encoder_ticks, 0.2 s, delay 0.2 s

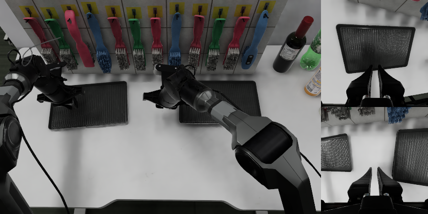R joints 41 132 -104 0 50 38, 407 29 77, 25 23 -94, 3 -97 -23, 13. L joints 8 115 -81 -13 58 9, 399 319 79, 5 -18 -98, 9 -98 18, 14. Camera -6 -2 853, 46 4 -89, 3 -100 -3
2516,3548,868,2050,2614,2480,13,2139,3361,1122,1904,2710,2148,14

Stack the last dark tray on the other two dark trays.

2600,3613,780,1991,2565,2589,13,2260,3348,1144,1879,2697,2276,13
